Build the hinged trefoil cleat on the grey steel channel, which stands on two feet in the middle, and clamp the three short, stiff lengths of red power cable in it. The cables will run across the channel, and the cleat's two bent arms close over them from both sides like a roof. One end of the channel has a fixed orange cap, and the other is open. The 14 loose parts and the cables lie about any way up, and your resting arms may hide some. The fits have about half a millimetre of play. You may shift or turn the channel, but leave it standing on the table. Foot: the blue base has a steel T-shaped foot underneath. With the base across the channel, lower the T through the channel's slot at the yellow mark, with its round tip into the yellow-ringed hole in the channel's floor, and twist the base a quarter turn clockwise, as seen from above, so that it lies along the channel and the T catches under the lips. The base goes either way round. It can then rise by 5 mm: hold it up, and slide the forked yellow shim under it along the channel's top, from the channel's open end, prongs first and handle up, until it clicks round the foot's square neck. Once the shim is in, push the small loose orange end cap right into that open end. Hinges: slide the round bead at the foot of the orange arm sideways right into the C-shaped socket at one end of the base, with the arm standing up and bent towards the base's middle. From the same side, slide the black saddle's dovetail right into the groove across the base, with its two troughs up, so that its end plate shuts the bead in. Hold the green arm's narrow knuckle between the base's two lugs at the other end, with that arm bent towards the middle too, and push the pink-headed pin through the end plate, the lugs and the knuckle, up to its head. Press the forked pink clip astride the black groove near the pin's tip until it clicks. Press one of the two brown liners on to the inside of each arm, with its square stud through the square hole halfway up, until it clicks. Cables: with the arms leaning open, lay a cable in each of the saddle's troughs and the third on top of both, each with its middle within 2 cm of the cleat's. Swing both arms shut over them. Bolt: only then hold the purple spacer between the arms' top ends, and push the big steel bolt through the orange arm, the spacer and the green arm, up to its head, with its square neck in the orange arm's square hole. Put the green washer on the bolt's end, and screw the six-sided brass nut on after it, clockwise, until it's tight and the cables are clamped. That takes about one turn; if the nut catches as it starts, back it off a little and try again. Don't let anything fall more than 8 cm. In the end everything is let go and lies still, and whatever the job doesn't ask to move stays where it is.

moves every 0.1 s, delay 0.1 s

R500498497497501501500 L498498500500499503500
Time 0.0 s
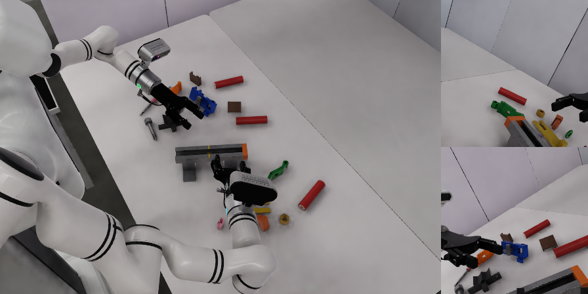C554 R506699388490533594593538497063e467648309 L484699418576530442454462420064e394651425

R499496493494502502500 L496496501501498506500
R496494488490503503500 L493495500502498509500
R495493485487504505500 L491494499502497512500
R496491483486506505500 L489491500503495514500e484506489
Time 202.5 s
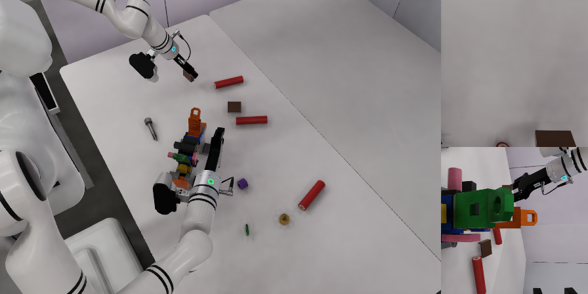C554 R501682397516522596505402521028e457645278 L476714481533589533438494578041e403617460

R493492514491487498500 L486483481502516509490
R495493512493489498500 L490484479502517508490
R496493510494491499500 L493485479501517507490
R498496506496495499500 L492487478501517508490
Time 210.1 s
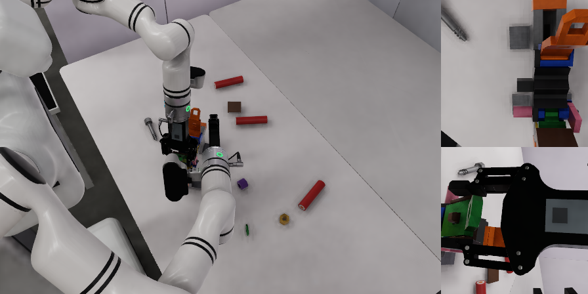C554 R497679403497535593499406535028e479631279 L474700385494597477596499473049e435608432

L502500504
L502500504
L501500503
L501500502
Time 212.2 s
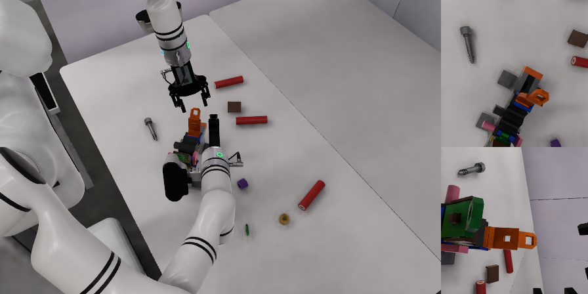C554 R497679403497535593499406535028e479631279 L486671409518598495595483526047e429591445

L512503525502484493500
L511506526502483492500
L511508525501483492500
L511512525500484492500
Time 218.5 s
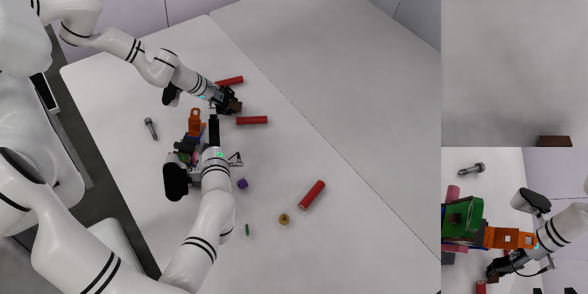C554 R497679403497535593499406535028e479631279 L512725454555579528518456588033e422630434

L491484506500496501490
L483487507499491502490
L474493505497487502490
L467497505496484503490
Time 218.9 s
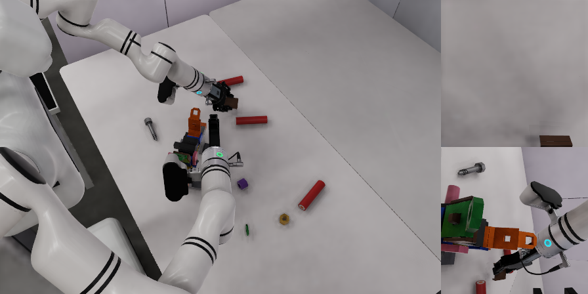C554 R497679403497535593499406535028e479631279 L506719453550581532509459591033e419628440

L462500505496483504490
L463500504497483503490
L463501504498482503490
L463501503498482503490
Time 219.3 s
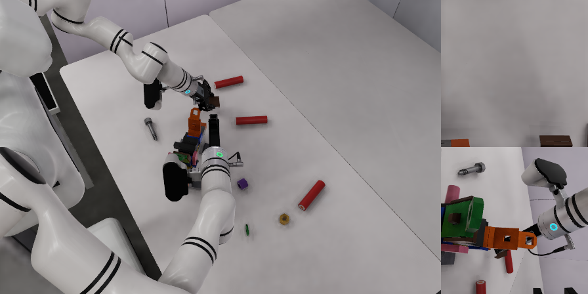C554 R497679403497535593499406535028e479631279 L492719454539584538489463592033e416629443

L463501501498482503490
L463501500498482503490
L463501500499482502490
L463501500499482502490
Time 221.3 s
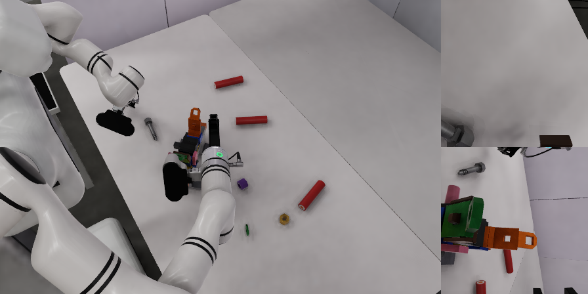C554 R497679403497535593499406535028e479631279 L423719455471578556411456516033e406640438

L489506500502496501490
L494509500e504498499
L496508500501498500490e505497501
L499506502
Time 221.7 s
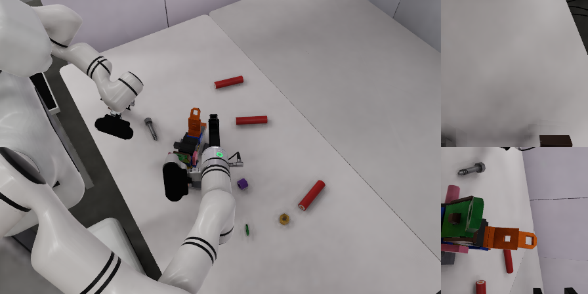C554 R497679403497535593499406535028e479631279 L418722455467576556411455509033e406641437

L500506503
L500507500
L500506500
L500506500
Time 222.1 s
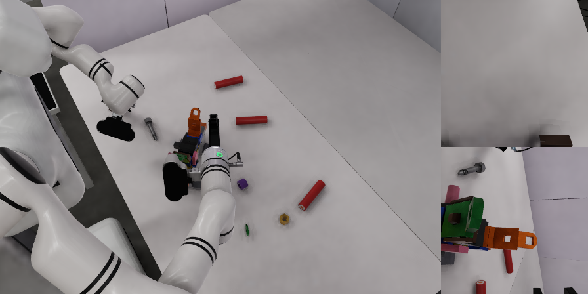C554 R497679403497535593499406535028e479631279 L418724455467576556411455508033e406641436

L500503501
Le503497503
Le503497503
L500500502
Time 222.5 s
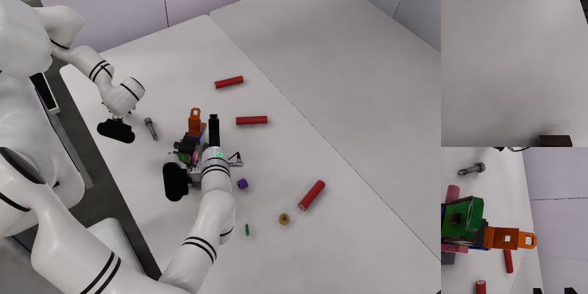C554 R497679403497535593499406535028e479631279 L419725455467576556411455509033e407641436

L499500502
L499500502
hold
hold
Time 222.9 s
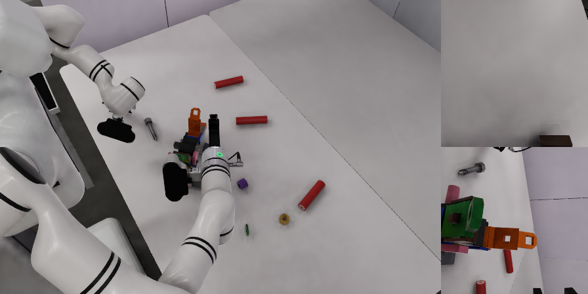C554 R497679403497535593499406535028e479631279 L419725455467576556411455509033e407641436

hold
hold
R503500496 L500500499500500500514
R506500491 L500500499500500500509
R510501483 L500501499500500500505
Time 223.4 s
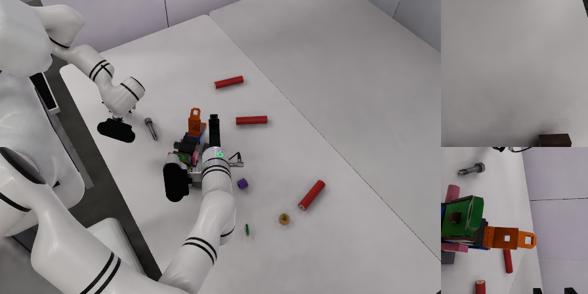C554 R498679402497535594499406535028e478631278 L418725455467576556411455508042e407641436

R512502479
R513502478 L501499498
R511502479 L502497497
R506501487 L504492493
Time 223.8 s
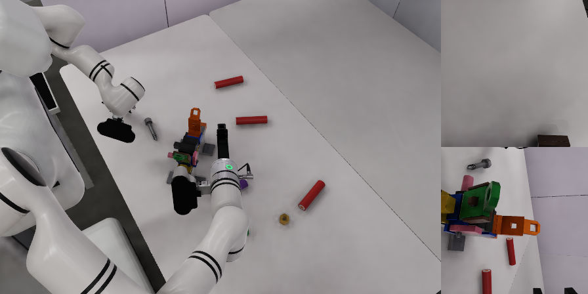C554 R503679394497535594499406535028e477630275 L418725455467576556411455508042e408640437

R502501495 L507487489e510492502
L506484490497504498500e506490510
L505482495496508497500
L499486501495511496500
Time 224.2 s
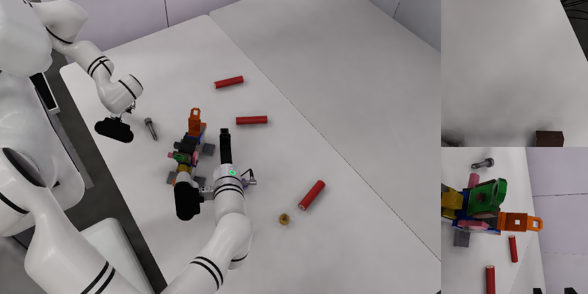C554 R503679392497536593499407536028e476630274 L420720451471578555411457513042e408638439

L496490503493514495500
L493491506493515495513
L493493506494515494513
L494494505494515494508
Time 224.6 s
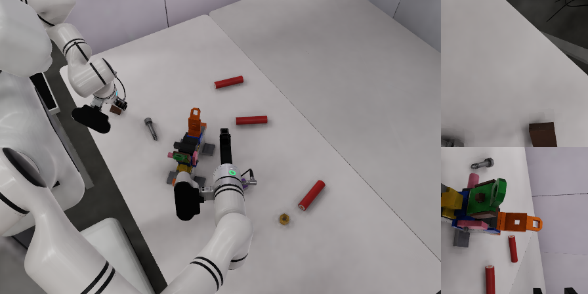C554 R503679392497535593499407535028e476630274 L419716451488585551413466536049e400634450

L494494505494516494500e470481526
L494494506495516493500
L493494506496516493500
L493493506496516493500
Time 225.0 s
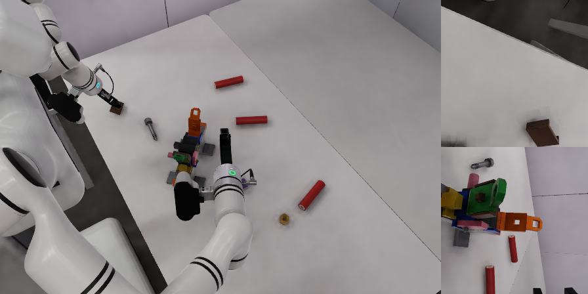C554 R503679392497535593499406535028e476630274 L417714451511590543424480561054e385625460

L493493506497516493500
L493493507498516493500e447475509
L495492506496515495500e412487488
L492496505499507496500
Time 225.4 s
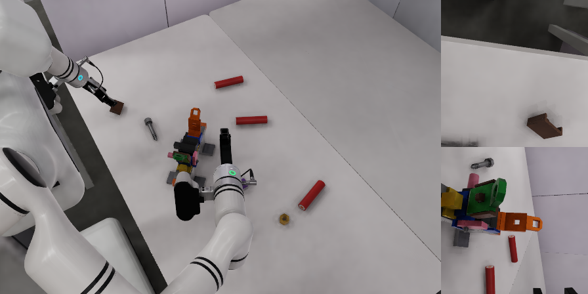C554 R503679392497535593499406535028e476630274 L419710452531590532443491581054e363618460

L482500503499504495500
L486499495497511491500e410506419
L481497500498511490500e434472447
L479497502498511492500
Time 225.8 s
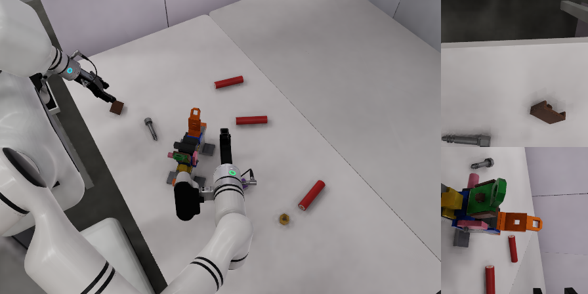C554 R503679392497535593499406535028e476630274 L415708453545586525455498589054e332617443

L488494503500515492500
L488494507502516492500e488465497
L489496505502516491500e493476498
L490498504501513490500
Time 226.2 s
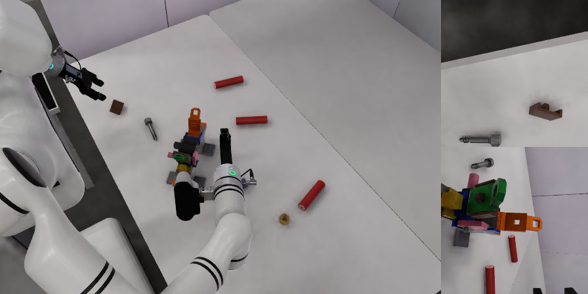C554 R503679392497535593499406535028e476630274 L413705454562578513477502597054e325605440

L491506503502514491500
L493512503503514490500
L498508503502508494500
L502507500500504497500e508505511
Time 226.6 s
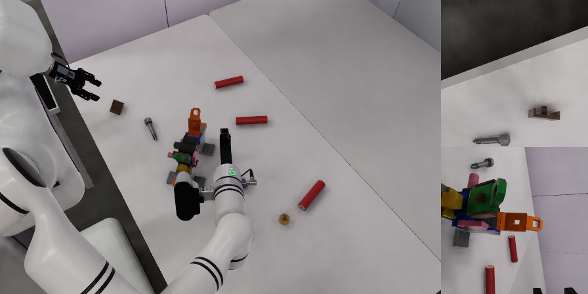C554 R503679392497535593499406535028e476630274 L409709455571570504493501600054e325604441

L502507500500503497500e510505512
L500507505501501498500
L501506502501502498500
L501507499
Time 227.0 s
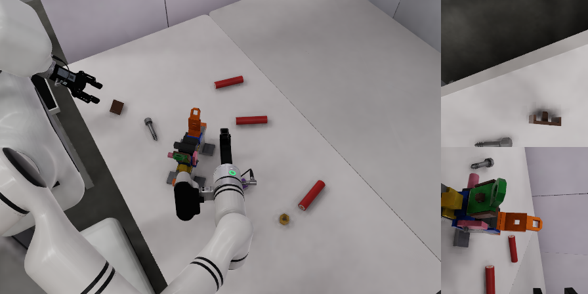C554 R503679392497535593499406535028e476630274 L409712455574568501497501600054e328607444

L501507500501502498500
L502507500501503498500e509506509
L501505500e509503511
L503500503
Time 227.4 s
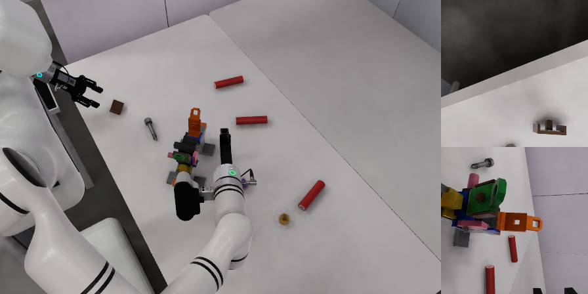C554 R503679392497535593499406535028e476630274 L409715454575567500500501600054e330609445

L501500502
hold
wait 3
L505508501500503500500
L509516502500506500500
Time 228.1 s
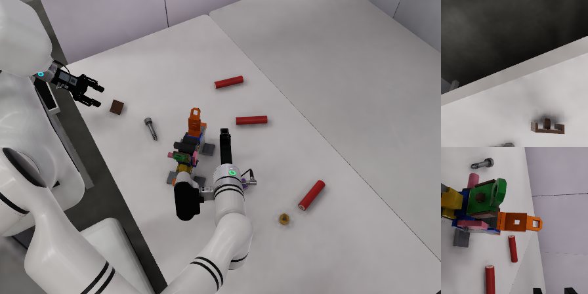C554 R503679392497535593499406535028e476630274 L409716455574567499501500600054e332611447

L514518502500507499500
L515517501500506498500
L514514500500505499500
L513510498e516510508
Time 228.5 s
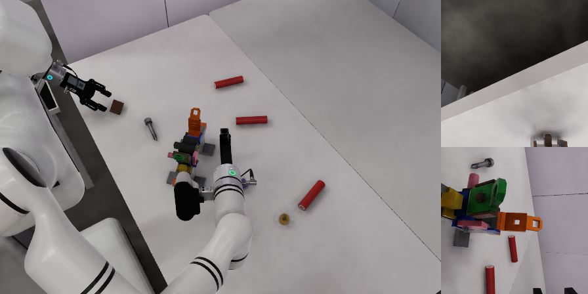C554 R503679392497535593499406535028e476630274 L413723456575566493509500600054e338616451

L511507498
L510505499
L507505498
L505505498
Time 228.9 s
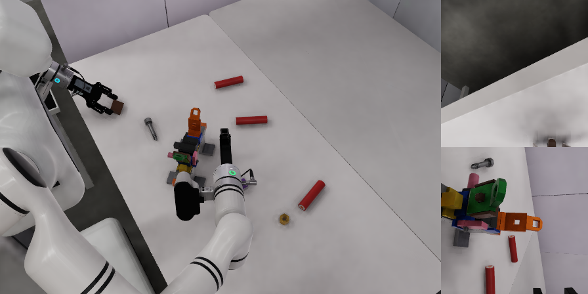C554 R503679392497535593499406535028e476630274 L417726456575566492511500599054e342620452

L505505499500500500492
L506505499500500500492
L505505498500500500495
L503503498499500500494
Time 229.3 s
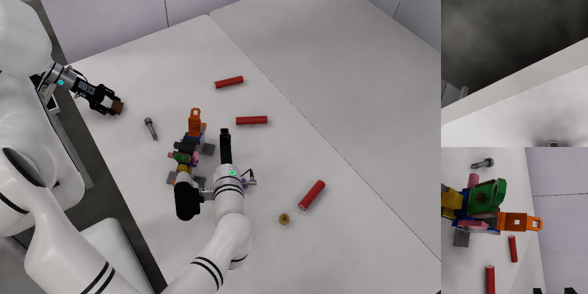C554 R503679392497535593499406535028e476630274 L419727456575566492511500599047e343621452

L502502499499500500494
L502500500500500499485
L501500499500500499487
L500500499500500500489
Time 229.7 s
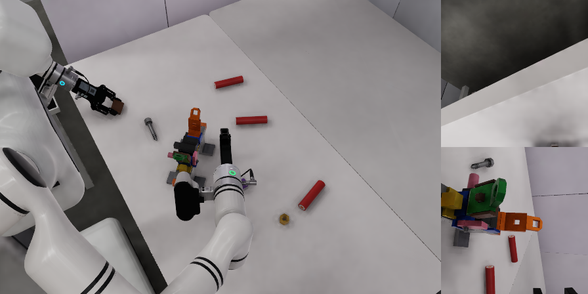C554 R503679392497535593499406535028e476630274 L419728456575566492511500599042e344622452

L500500499500500500489
L500500499500500500489
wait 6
R500500510 L500492500
R500500519 L501483500
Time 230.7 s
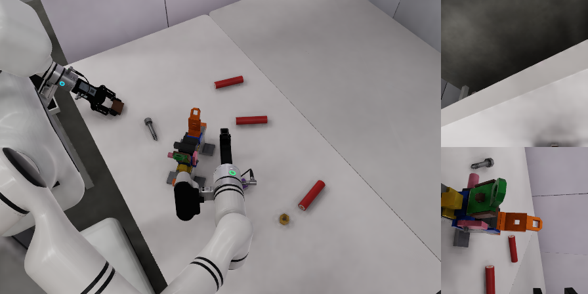C554 R503680393498536593499407536028e477630276 L420727455575566491511501599042e343620453

R498498530 L503478499503502501490
R498498536 L505477497505504503490
R498497532 L504481497504503503490
R498498532 L506484496506504503490
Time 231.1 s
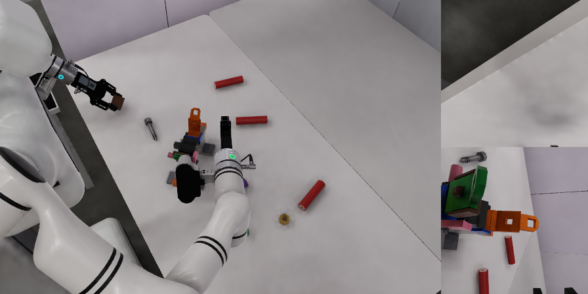C554 R503679405498536593499407536028e481631283 L422718453573568492515496599042e340613454

R498499535 L510485493508506504490
R496497538 L513484491508507504490
R496497538 L515485489510509506490
R496498538 L518484486512511507490
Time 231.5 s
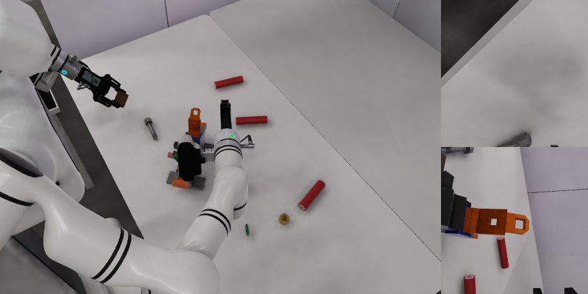C554 R504680418498536593500407536028e484632293 L427712449567574494526484595042e340608456

R496497524e500505522 L521482485513513507490
R496498510e497505509 L521484485512513507490
R498501502 L523485485512513507490
L523486485512514507490e530507515
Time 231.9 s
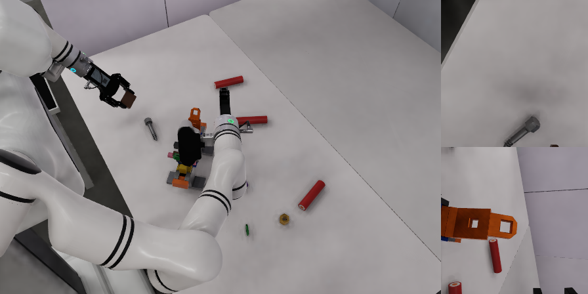C554 R503679424498536593499407535028e485633300 L435706443558582496545472585042e347607460

L524486483511515506490e537508516
L524488481509513506490
L525488482510515507490
L526488480510516507490
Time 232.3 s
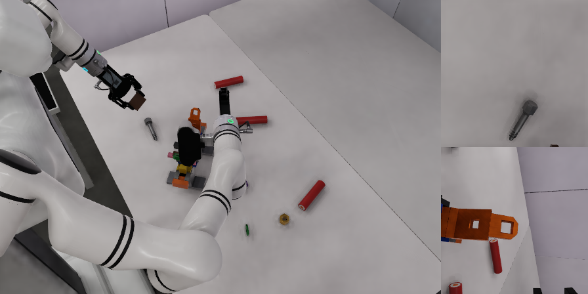C554 R503679424498535593499407535028e485633300 L442702438549587499562466571042e361609466

L526488480509516506490
L525489479508516506490
L524491480508515507490
L525492479508516508490
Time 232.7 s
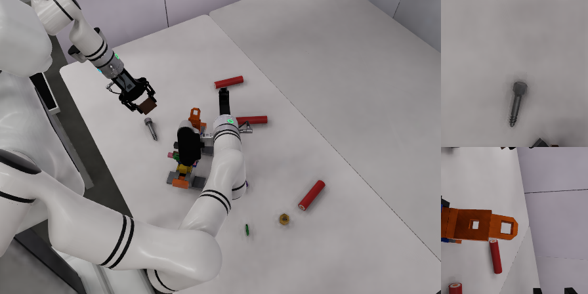C554 R503679424497535593499407535028e485633300 L451698431539592501579466551042e385607468

L524492478508516508490
L524492478507516507490
L523494478506516507490
L522495479506515508490
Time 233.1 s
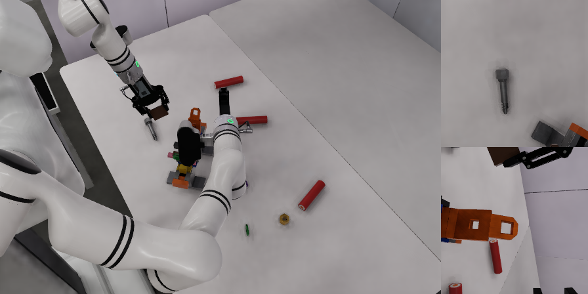C554 R503679424497535593499407535028e485633300 L461695422527596504593473524042e410603461

L522497478505516509490
L522498477505516508490
L522499479504515508490
L521501480504515509490
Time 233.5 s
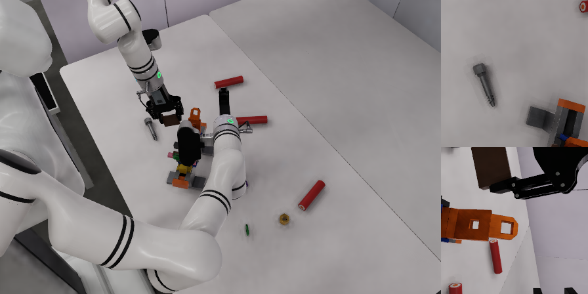C554 R503679424497535593499407535028e485633300 L470694414516599506599484498041e424600450

L513501487502508505490
L511503489501507504490
L512505494502510506490
L514505493502508505490
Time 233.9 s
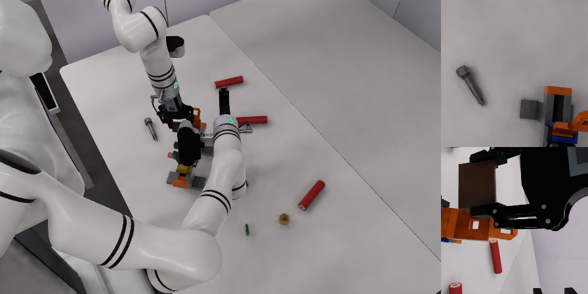C554 R503679424497535593499407535028e485633300 L476695410508599508598493483041e432600441

L508503494501504503490
L505504497500503502490
L505505501500503502490
L505505501
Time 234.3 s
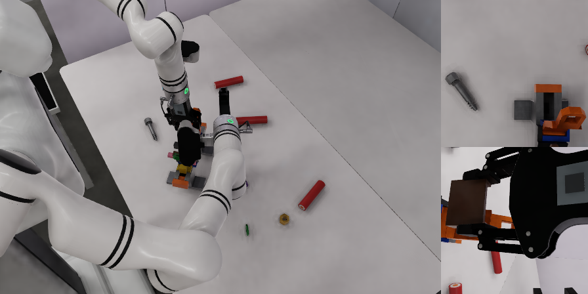C554 R503679424497535593499407535028e485633300 L479697410505600508597497477041e435601435

L505505500500502501490
L506505500500503502490
L506504501500502502490
L504504500
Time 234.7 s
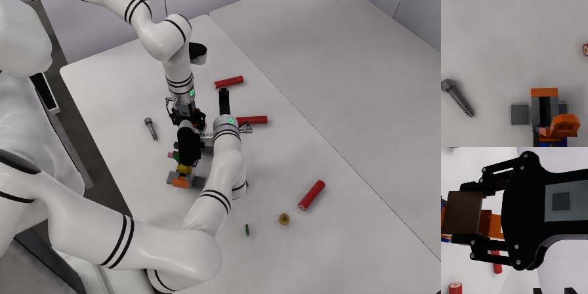C554 R503679424497535593499407535028e485633300 L481699411503600508596499473041e436602432

L502502499
hold
hold
hold
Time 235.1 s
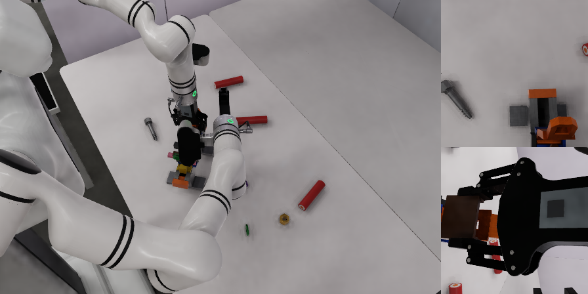C554 R503679424497535593499407535028e485633300 L481700411503600509596500473041e436603431

hold
L501498500
L502496502499500500490
L501497502
L501498503
hold
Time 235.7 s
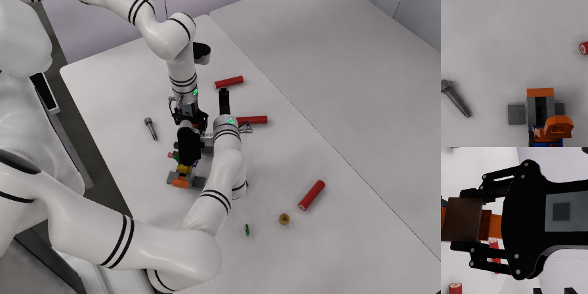C554 R503679424497535593499407535028e485633300 L482699410503600507596499473041e436602432

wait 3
L500500503
L501500505500501499490
L501501505
L501501504
L501501504
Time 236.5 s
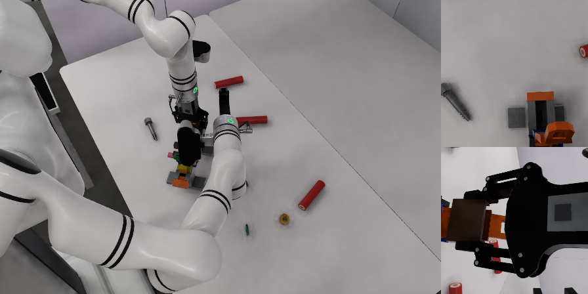C554 R503679424497535593499407535028e485633300 L482699412503600507596499472041e436602433

L501501505
L501501503
hold
hold
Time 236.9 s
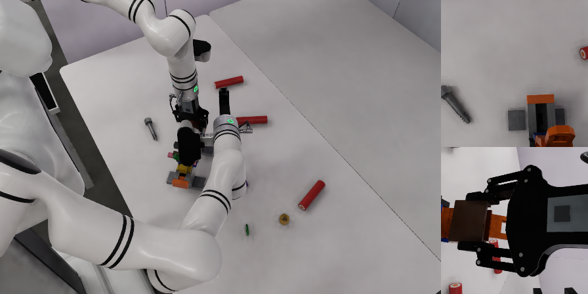C554 R503679424497535593499407535028e485633300 L482699413503600507596499472041e435603433

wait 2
L501501504
L502501506499501500490
L501501506
L502500506
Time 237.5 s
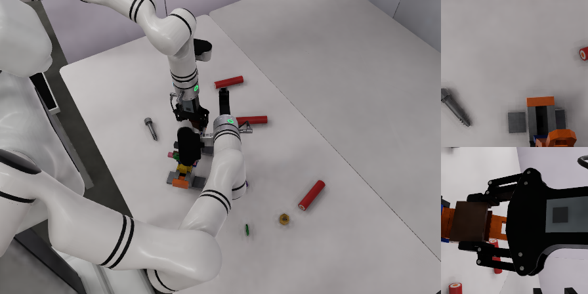C554 R503679424497535593499407535028e485633300 L483699414503600506596499471041e435603433

L502500506
L502500507
L502501507
L502500505
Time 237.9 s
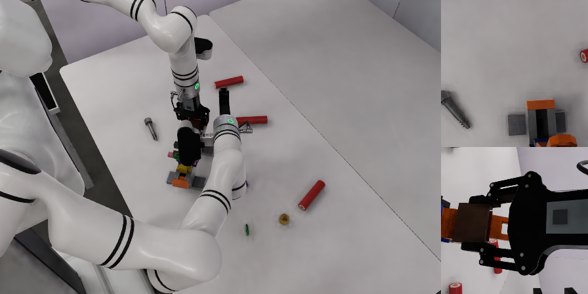C554 R503679424497535593499407535028e485633300 L483700415503600506596499471041e435603434

L501500503
L501500502
L501499502
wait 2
L500500500500500500514
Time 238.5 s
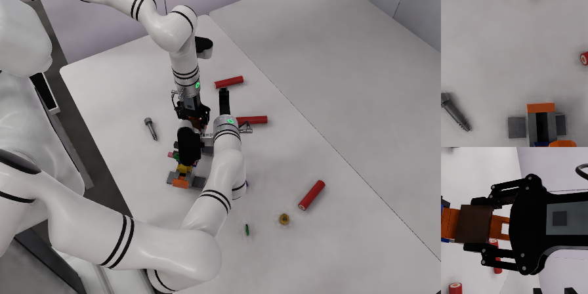C554 R503679424497535593499407535028e485633300 L483700416503600506596499471041e435603434

L500500499500500500506
hold
hold
L499498498
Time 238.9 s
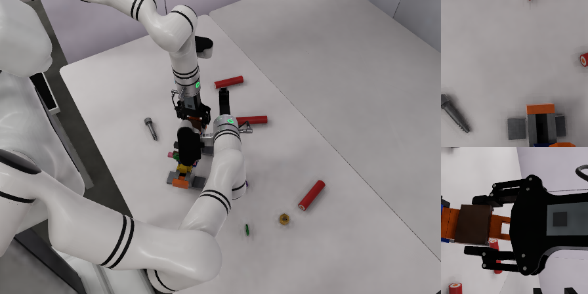C554 R503679424497535593499407535028e485633300 L483700417504600506596498471047e435603434

L499496498
L499488498
L499481498
L501475502500496499500
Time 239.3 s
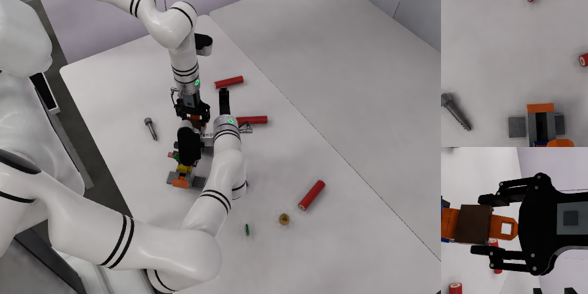C554 R503679424497535593499407535028e485633300 L483697416503600506596499472047e435601435

L501471505501492498500
L502475511502488496500
L503480515501485494500
L503485517501484493500
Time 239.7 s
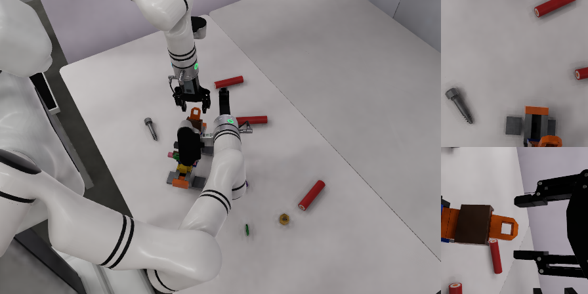C554 R503679424497535593499407535028e485633300 L484686419507599508599494487047e433596439

L503489518501483493500
L503492517501483493490
L503494517501483493490
L503497517500484493494
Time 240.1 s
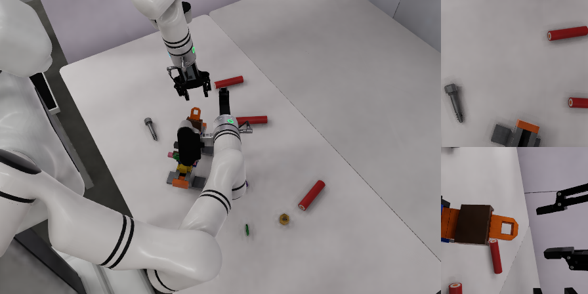C554 R503679424497535593499407535028e485633300 L486682427516598513597482516038e429593445

L503498517499484493500
L502500518499483493500
L502500517499483492500
L502502517499484492500
